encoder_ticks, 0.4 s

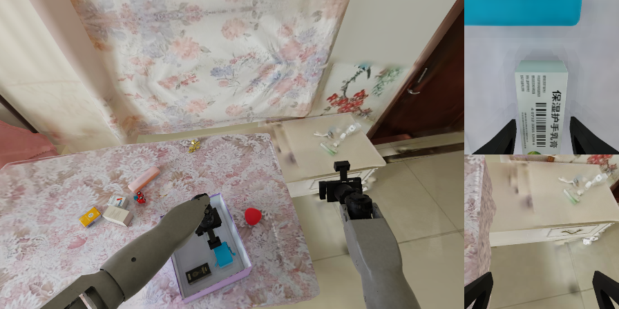R joints 7 -9 0 97 1 -40 1, 587 -295 196, 77 -9 -64, 2 -99 16, 89. L joints 18 31 -50 -76 -67 -28 64, 473 176 23, 0 0 -100, -42 91 0, 48. Torso joints -65. Base. Camera 158 61 936, 60 2 -80, 2 -100 -2
2123,1947,2044,3149,2060,1591,2056,89,2248,2397,1476,1182,1281,1725,2779,48,-65,0,0,2048

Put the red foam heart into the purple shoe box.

2123,1947,2044,3149,2060,1591,2056,89,2244,2426,1503,1072,1344,1730,2881,52,-65,0,0,2048
